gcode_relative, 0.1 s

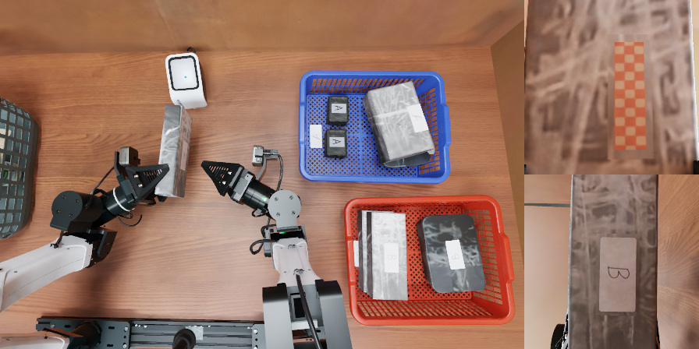R 387 -68 146, 48 88 -1, -2 0 -100, 97. L 382 25 143, 48 -88 -2, 3 -1 100, 71. Camera 305 -196 699, 13 4 -99, 1 -100 -4

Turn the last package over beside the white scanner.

T1 G91 G1 X5.7 Y10.4 Z-1.5 A0.0 B0.3 C0.0 S97.4
T2 G91 G1 X0.0 Y0.0 Z0.0 A0.0 B0.0 C0.0 S31.2
